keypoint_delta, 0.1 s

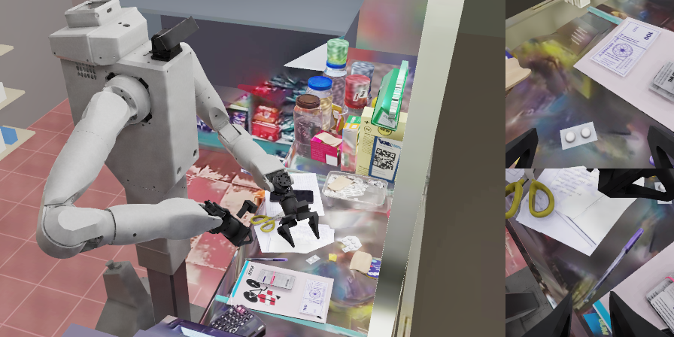R -19 1183 1331, 50 77 39, 61 1 -79, 30. L 172 1210 1353, 37 51 -78, -92 5 -40, 89. Base. Head 0 59. Camera 1284, 0 56 83, 100 0 0

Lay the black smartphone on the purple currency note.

R500500500503500496497500504 L489497525520500497518501522 B500500500
